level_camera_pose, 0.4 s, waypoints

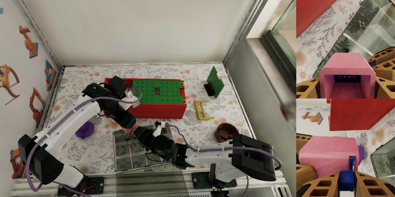R -51 727 296, -75 24 62, 20 97 -14, 15. L -87 691 331, 34 94 3, 70 -23 -67, 54. Camera 879, 1 84 54, 100 -1 0
R487682324425524562520597486015 L478673333534594503570477433054

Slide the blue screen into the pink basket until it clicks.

R487682324426525562519597484000 L478673332534594503570477433013
